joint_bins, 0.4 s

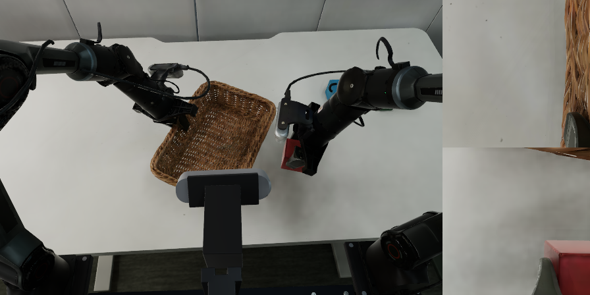R joints 20 86 -37 24 37 -74, 223 -167 116, 7 31 -95, 97 -26 -2, 49. L joints -24 109 -62 -37 38 27, 318 76 105, 5 -44 -90, -42 -82 38, 14. Camera -136 6 708, 54 -3 -84, -5 -100 0

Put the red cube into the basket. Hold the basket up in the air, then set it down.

133 116 96 115 169 153 13 128 122 121 136 139 117 0
